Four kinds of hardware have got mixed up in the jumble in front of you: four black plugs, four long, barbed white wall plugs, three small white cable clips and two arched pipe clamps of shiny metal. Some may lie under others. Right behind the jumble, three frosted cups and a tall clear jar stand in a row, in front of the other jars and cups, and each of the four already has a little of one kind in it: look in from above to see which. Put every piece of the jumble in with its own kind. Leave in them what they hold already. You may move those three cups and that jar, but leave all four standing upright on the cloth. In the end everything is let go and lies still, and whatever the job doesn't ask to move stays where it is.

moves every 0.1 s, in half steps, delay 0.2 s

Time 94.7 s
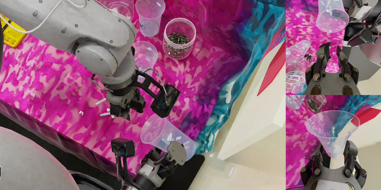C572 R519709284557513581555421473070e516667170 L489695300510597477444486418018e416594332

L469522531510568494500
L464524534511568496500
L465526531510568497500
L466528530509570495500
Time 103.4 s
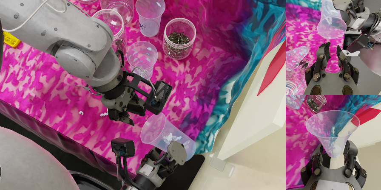C572 R519709284557513581555421473069e516667170 L489697298531592475468485406019e408596335

L411570533516452537500
L427592525514460533500
L440610520511466528500
L458598512507476521500e520576496
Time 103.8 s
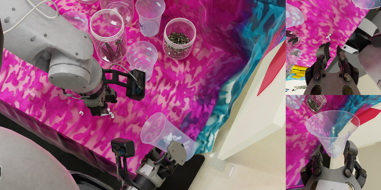C572 R519709284557513581555421473069e516667170 L470714308509600496508496400019e407602335

L472580507503484514500e512570493
L491542500501492506500
L499512498
hold
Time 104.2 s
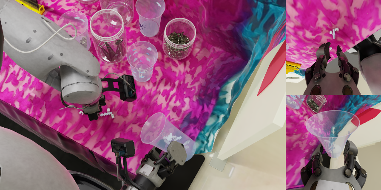C572 R519709284557513581555421473069e516667170 L465727309500600500519500402019e410611335

hold
hold
L495512498
L489524497
L489534497500498500500
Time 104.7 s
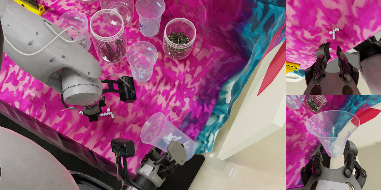C572 R519709284557513581555421473069e516667170 L465728309500600500519500402019e411613334

L495536498
L497532499
L498526497
L502516499
